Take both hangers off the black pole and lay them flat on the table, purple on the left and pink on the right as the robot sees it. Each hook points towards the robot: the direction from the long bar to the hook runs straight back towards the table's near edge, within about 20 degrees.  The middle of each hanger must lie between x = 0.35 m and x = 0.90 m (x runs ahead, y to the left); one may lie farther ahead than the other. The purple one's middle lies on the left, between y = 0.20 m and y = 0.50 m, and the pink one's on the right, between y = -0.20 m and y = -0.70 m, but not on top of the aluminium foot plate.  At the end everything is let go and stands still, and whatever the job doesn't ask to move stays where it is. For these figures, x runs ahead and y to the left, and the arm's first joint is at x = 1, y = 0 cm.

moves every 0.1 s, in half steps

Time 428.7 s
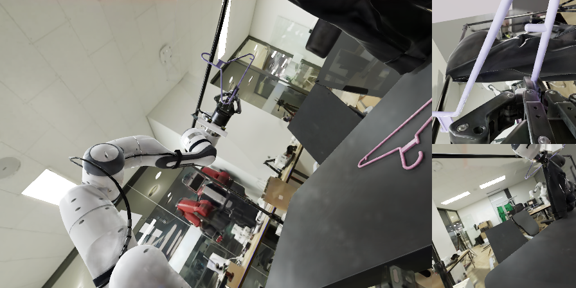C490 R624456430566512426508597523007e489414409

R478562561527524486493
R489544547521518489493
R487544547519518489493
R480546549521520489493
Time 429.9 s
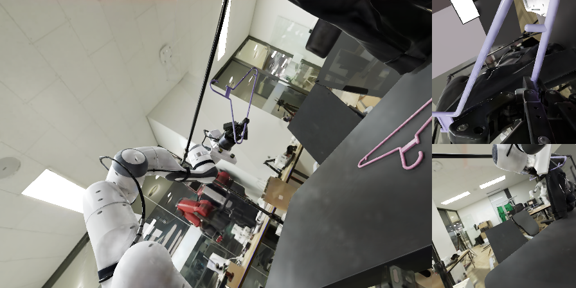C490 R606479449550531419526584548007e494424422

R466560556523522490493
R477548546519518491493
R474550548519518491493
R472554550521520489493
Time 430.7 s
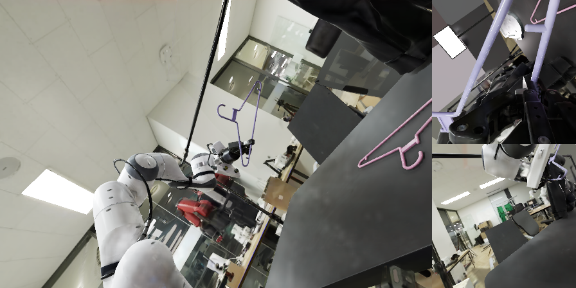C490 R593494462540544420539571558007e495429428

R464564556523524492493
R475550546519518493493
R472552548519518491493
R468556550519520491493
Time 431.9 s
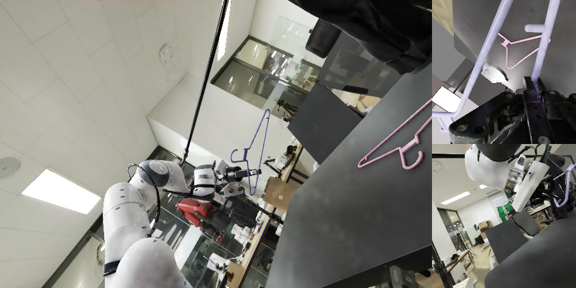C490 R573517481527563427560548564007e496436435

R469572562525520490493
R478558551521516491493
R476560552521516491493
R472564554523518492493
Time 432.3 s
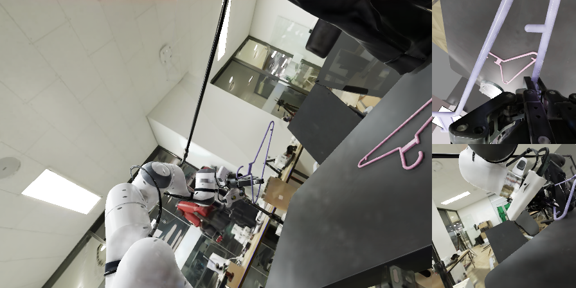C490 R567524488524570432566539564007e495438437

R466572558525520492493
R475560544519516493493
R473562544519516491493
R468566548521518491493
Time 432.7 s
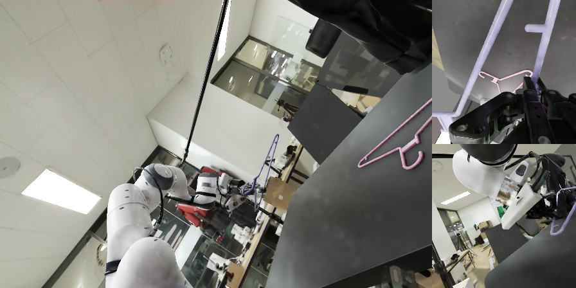C490 R561532495521575438572531562007e495439438

R462572553525520492493
R471560540519516493493
R471562540519516491493
R469564544521518491493
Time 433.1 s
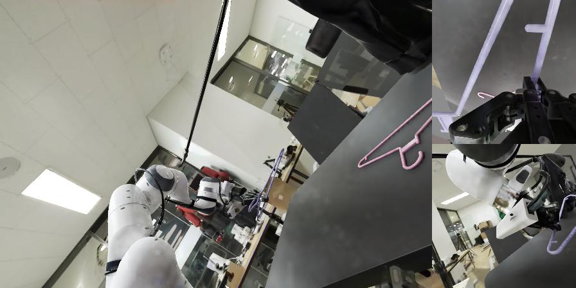C490 R555540501520581444577522559007e495440439

R460572551525520492493
R469560540519516493493
R469560542519516493493
R467564546521518491493
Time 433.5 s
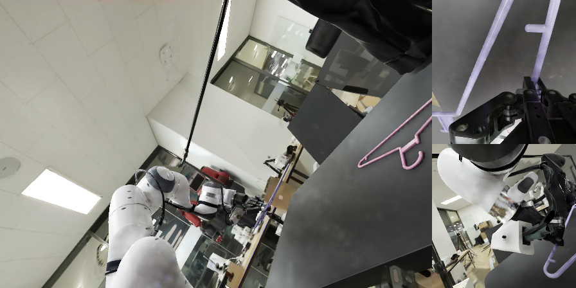C490 R549548508519585451582514555007e494441441

R460572551525520492493
R471560540519516493493
R473566534516516495493
R475574534516516495493
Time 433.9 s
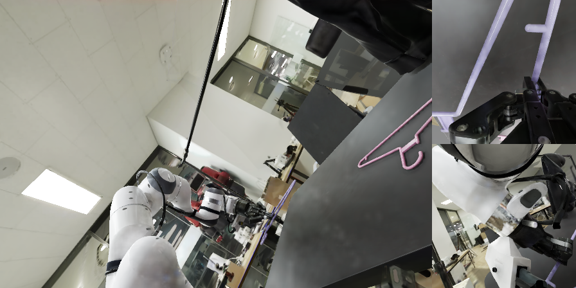C490 R543556514518589458586506550007e493442442

R477576534516514495493
R484588529514512495493
R488594521510510497493
R499576514506508496493
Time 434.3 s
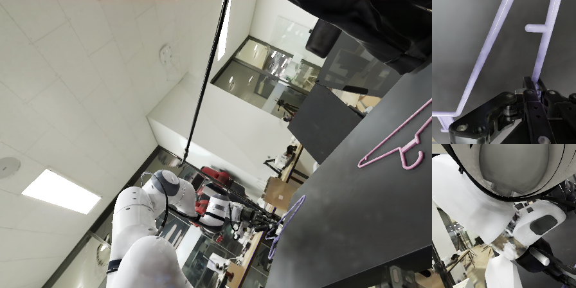C490 R538566517517591463589502546007e494445444

R509572509504506496493
R516566507
R517562509
R517548509
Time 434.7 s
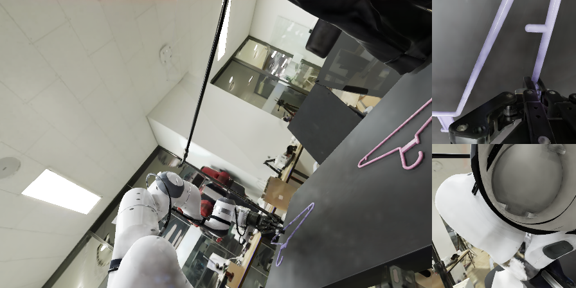C490 R537575517516592463589502545007e495449445

R519542511
R519538511
R521536514
R521536514
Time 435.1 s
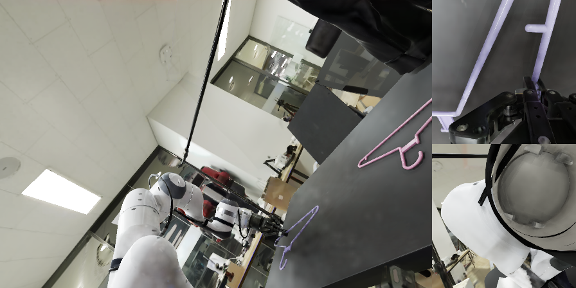C490 R537578517516592463590502544007e495451446

R523536514e490534523
R523536514e490534523
R521536514
R517532515
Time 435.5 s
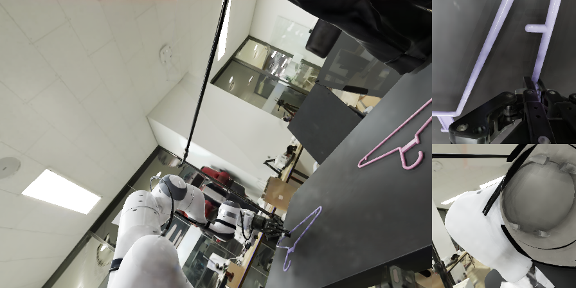C490 R538581517517591463589501545007e494452448

R515526515
R517520513
R517518513
R517516513
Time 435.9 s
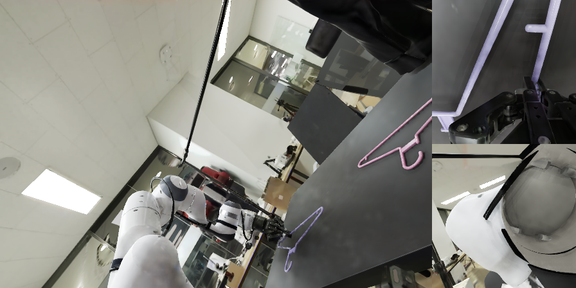C490 R538582517517591463589501545007e494453448

R515516513
R511516511
R507512509
R504506504
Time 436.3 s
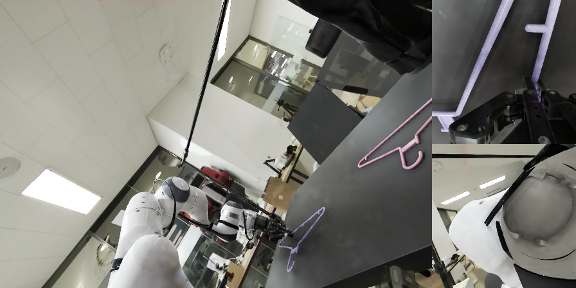C490 R540584518518591464590500544007e494456449

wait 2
R500496498
R498496496
R498498496
R498498496
R498498496
R498498496
R498498496
R498498496
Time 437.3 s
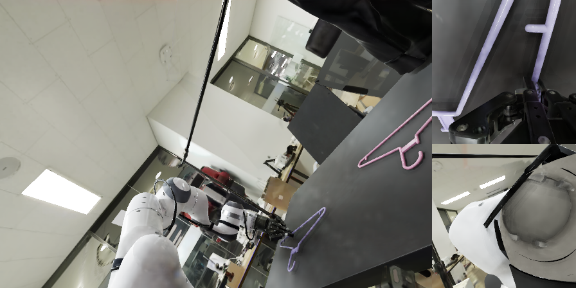C490 R540585519518592464590500544007e494456450

R498498496
R498498496
R498498496
R498498496
R498498496
R498498496
R498496496
R500496496500500500540
R500496496500500500540
R500492498500500500540
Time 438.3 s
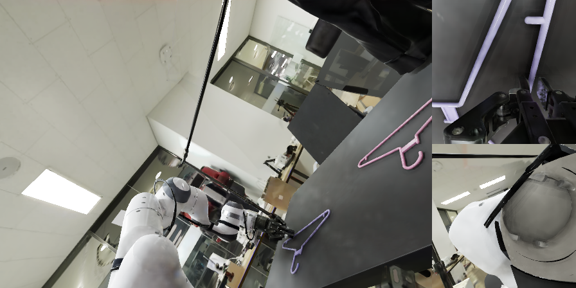C490 R540585519518591464590500544023e494456450

R500488498500500500530
R500464498500500500521
R500442498500500502512
R498408498
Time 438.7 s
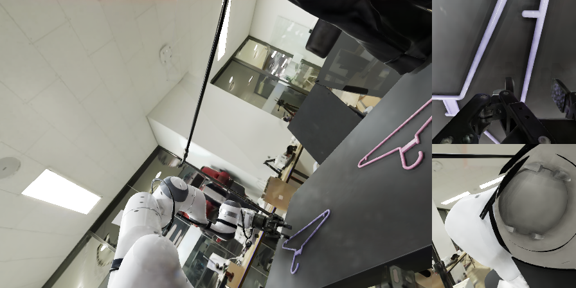C490 R540580519518591464590500544048e493453449

R498384496
R496368496e474422470
R492364495e472422468
R492404493
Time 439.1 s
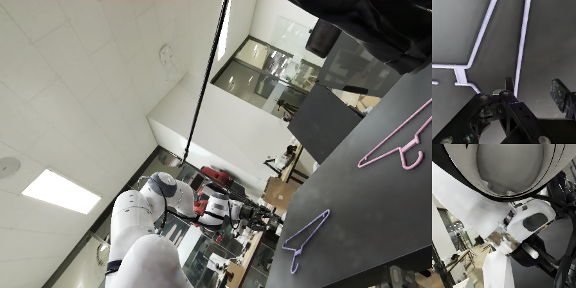C490 R540561519517592464590500544048e491444445

R495448492
R495486492
R496508494
R498512498
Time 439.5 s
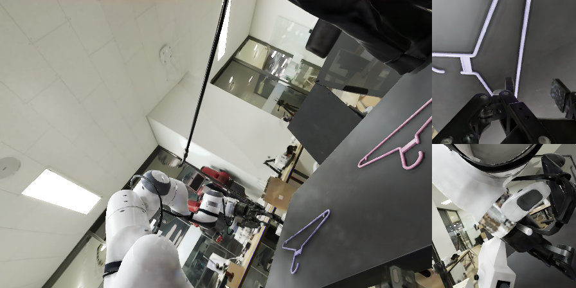C490 R540556518517592464590501544048e489439443

R500508502
R502506506
R501504508
R503504508
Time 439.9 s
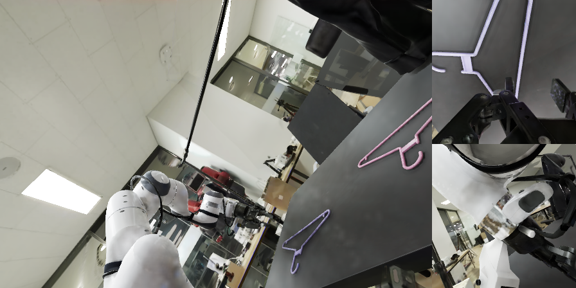C490 R539556518517591463590501545048e489440443

R503504508
R504504506
R504504506
R503502508
R503502508
R503502508
R502502506
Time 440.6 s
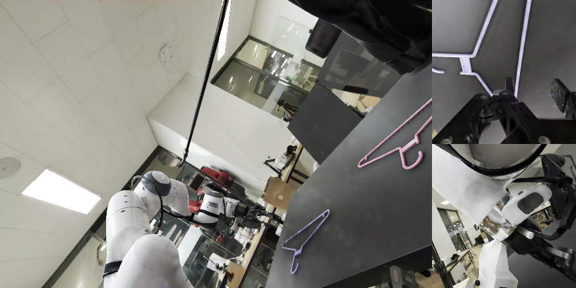C490 R540557518517592464590501544048e489440443

hold
hold
hold
hold
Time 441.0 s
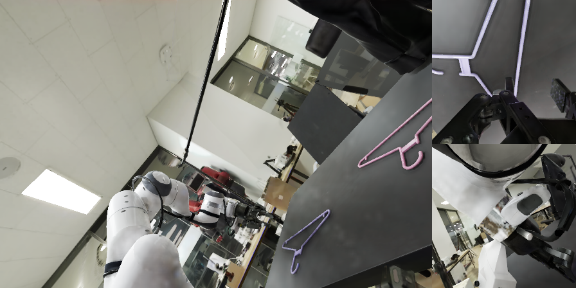C490 R540557519517592464590500544048e489441444

hold
hold
hold
hold
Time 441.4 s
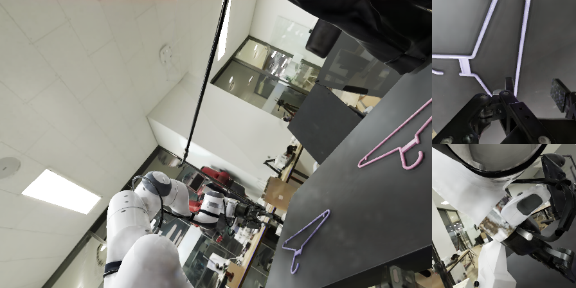C490 R540557519517592464590500544048e489441444

hold
hold
hold
hold
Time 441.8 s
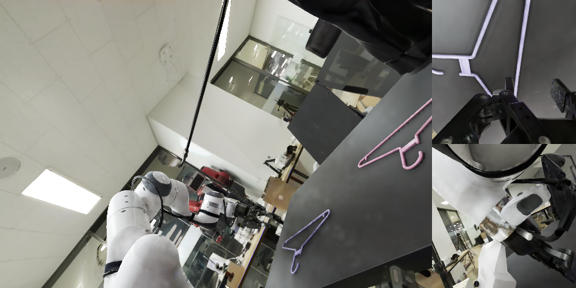C490 R540557519517592464590500544048e489441444

hold
hold
hold
hold
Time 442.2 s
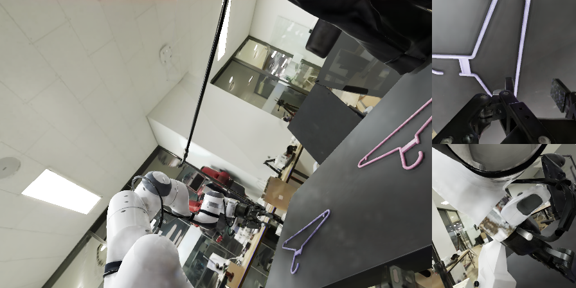C490 R540557519517592464590500544048e489441444

done
